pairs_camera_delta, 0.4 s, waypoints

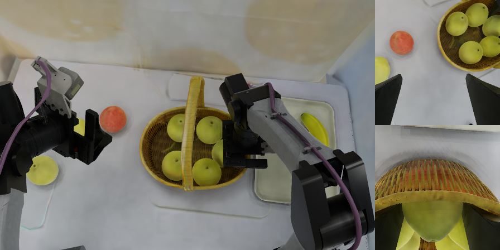R 103 70 858, 7 45 89, -4 89 -45, 73. L -193 7 669, 50 -35 80, 85 39 -36, 86. Camera 864, 2 -40 -92

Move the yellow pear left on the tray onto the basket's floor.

R: position x=-1 y=-3 z=-3 rotation rx=+0.6 ry=+0.0 rz=+0.0 grip=+13 | L: position x=+0 y=+0 z=+0 rotation rx=-0.1 ry=+0.0 rz=+0.0 grip=+1
